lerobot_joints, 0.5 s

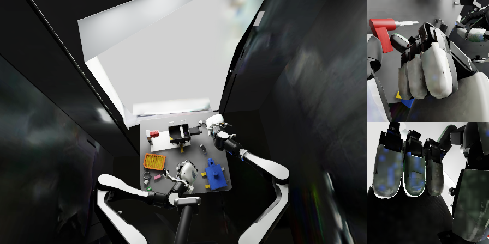R joints -18 -73 78 -59 -37 -2, 537 -169 47, -9 39 -92, -100 -2 10, 12, tips 47 87 67, 52 52 73, 23 78 2, 36 76 -13, 48 75 -28. L joints 39 -85 33 114 63 -4, 328 28 35, 16 -2 -99, 73 -67 14, 12, tips 30 -94 63, 34 -60 68, 9 -85 -1, 27 -83 -16, 40 -82 -29. Camera 74 8 1189, 43 0 -90, -4 -100 -2
{"right_j1.pos": -17.9, "right_j2.pos": -72.8, "right_j3.pos": 78.1, "right_j4.pos": -59.5, "right_j5.pos": -36.6, "right_j6.pos": -2.3, "right_grip.pos": 13, "right_thumb_x.pos": 47.4, "right_thumb_y.pos": 86.5, "right_thumb_z.pos": 67.0, "right_index_x.pos": 52.2, "right_index_y.pos": 51.6, "right_index_z.pos": 73.4, "right_middle_x.pos": 22.7, "right_middle_y.pos": 77.7, "right_middle_z.pos": 1.7, "right_ring_x.pos": 36.1, "right_ring_y.pos": 75.7, "right_ring_z.pos": -13.4, "right_little_x.pos": 48.4, "right_little_y.pos": 74.8, "right_little_z.pos": -28.5, "left_j1.pos": 38.7, "left_j2.pos": -84.5, "left_j3.pos": 32.9, "left_j4.pos": 113.7, "left_j5.pos": 63.3, "left_j6.pos": -4.1, "left_grip.pos": 12, "left_thumb_x.pos": 29.6, "left_thumb_y.pos": -94.4, "left_thumb_z.pos": 62.8, "left_index_x.pos": 33.9, "left_index_y.pos": -59.9, "left_index_z.pos": 67.7, "left_middle_x.pos": 9.4, "left_middle_y.pos": -85.1, "left_middle_z.pos": -1.2, "left_ring_x.pos": 26.6, "left_ring_y.pos": -82.7, "left_ring_z.pos": -16.3, "left_little_x.pos": 39.6, "left_little_y.pos": -81.6, "left_little_z.pos": -28.6}

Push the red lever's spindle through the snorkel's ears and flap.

{"right_j1.pos": -19.5, "right_j2.pos": -66.2, "right_j3.pos": 82.5, "right_j4.pos": -43.1, "right_j5.pos": -16.8, "right_j6.pos": -3.5, "right_grip.pos": 0, "right_thumb_x.pos": 47.4, "right_thumb_y.pos": 86.7, "right_thumb_z.pos": 67.0, "right_index_x.pos": 52.2, "right_index_y.pos": 51.6, "right_index_z.pos": 73.4, "right_middle_x.pos": 22.7, "right_middle_y.pos": 77.7, "right_middle_z.pos": 1.6, "right_ring_x.pos": 36.1, "right_ring_y.pos": 75.7, "right_ring_z.pos": -13.4, "right_little_x.pos": 48.4, "right_little_y.pos": 74.8, "right_little_z.pos": -28.4, "left_j1.pos": 31.8, "left_j2.pos": -84.4, "left_j3.pos": 35.2, "left_j4.pos": 109.7, "left_j5.pos": 62.5, "left_j6.pos": -20.6, "left_grip.pos": 0, "left_thumb_x.pos": 29.6, "left_thumb_y.pos": -94.5, "left_thumb_z.pos": 62.8, "left_index_x.pos": 33.9, "left_index_y.pos": -59.9, "left_index_z.pos": 67.7, "left_middle_x.pos": 9.4, "left_middle_y.pos": -85.1, "left_middle_z.pos": -1.2, "left_ring_x.pos": 26.6, "left_ring_y.pos": -82.7, "left_ring_z.pos": -16.3, "left_little_x.pos": 39.6, "left_little_y.pos": -81.6, "left_little_z.pos": -28.6}
